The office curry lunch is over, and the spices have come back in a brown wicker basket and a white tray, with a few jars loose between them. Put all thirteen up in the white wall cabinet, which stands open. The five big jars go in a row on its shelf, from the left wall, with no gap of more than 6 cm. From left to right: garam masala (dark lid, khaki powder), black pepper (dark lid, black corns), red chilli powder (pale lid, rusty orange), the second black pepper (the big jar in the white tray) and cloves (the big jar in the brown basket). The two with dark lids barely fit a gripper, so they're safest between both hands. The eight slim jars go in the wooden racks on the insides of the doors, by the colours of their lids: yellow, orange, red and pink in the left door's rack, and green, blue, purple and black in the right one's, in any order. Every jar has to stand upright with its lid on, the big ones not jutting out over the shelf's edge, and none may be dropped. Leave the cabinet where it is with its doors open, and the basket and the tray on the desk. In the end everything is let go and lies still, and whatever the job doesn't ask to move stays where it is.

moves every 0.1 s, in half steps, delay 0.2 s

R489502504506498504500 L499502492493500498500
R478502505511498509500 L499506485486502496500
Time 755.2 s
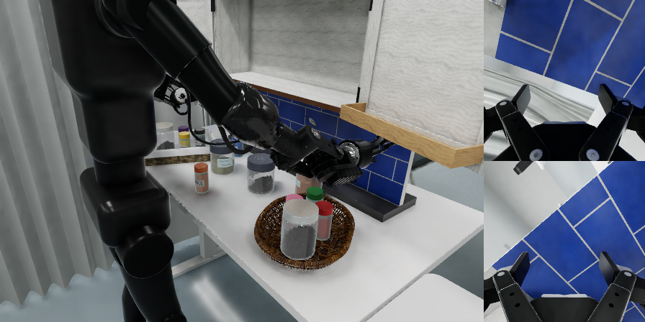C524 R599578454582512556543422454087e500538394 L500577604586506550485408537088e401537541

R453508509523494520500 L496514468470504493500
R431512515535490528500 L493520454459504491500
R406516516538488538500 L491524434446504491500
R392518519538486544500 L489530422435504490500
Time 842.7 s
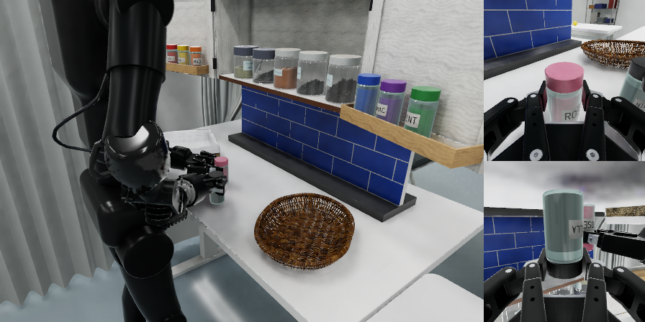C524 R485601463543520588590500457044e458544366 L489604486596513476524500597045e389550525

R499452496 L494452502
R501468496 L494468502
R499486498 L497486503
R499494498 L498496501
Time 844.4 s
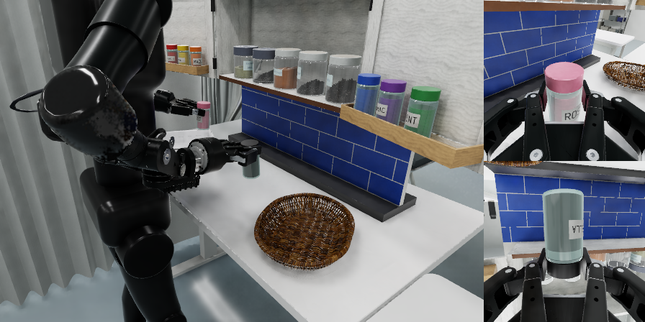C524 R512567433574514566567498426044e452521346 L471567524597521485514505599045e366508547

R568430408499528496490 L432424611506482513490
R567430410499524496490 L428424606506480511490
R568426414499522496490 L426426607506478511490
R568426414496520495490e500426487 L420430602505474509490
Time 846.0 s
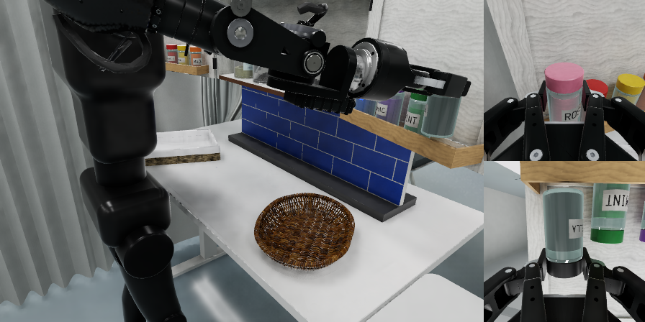C524 R582520371593519531532499405044e464487340 L421522607582516555445498583045e357463533

R509538503 L509544508
R503528503e511514501 L503538501
R503516501e504514501 L502526499
R503506501502500499514 L498512501500500500514
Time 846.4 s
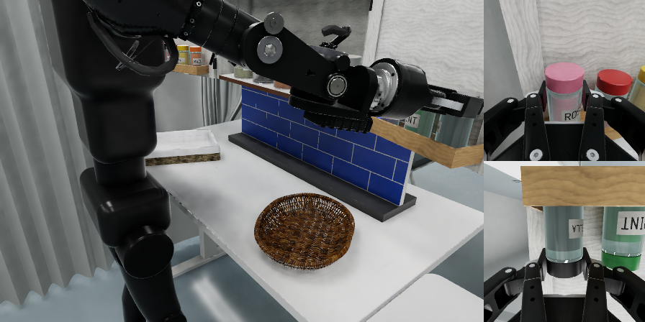C524 R584528371592521532533499406044e471488341 L424530609582513556444500583045e357470538

R500506500501500502510 L496506501500500500511
R499506498501500502509 L496502501500500500509
hold
hold
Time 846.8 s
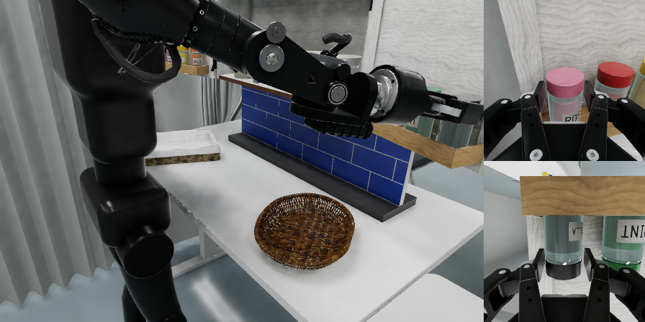C524 R585528371593520532533500406053e472489341 L424531609582512555444500583054e358471539

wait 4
R493492498 L495492497
R489486497 L489486493
R473476490 L478470486
R463466485 L470460480
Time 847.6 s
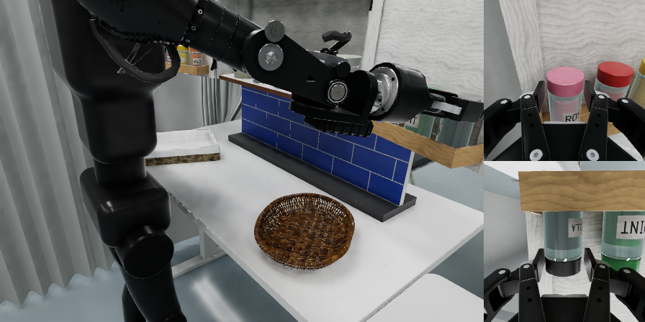C524 R584526371593519532533500406053e469489340 L422530609582513555444500583055e358470538

R465472482501502497500 L473460484499498503500
R470482485502502493500 L482466489497498505500e475478458
R475480489499502498500e461516498 L482468489501500502500e473490463
R480476490496500508500e463514497 L480460490506500494500
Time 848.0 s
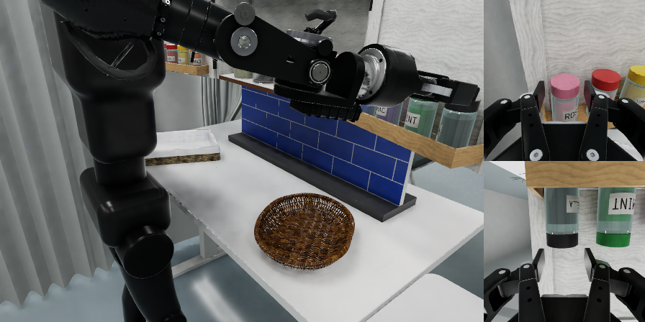C524 R578520370593517533533500406053e462489339 L417525605582517555444500583055e355465533

R489480491 L489476491504500494500
R494494494 L497490497
R497502497 L502496499
hold
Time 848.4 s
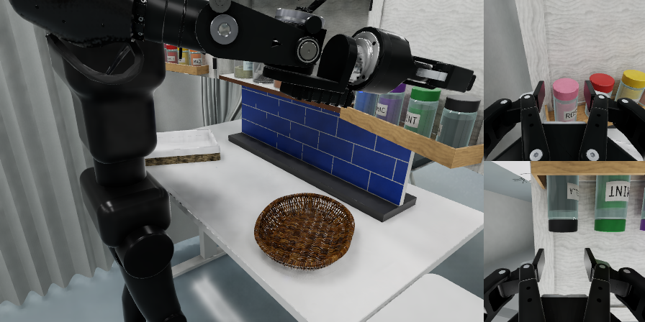C524 R576517368592520533533500406053e457491339 L415520604582514556444500583055e352464529

hold
hold
hold
hold
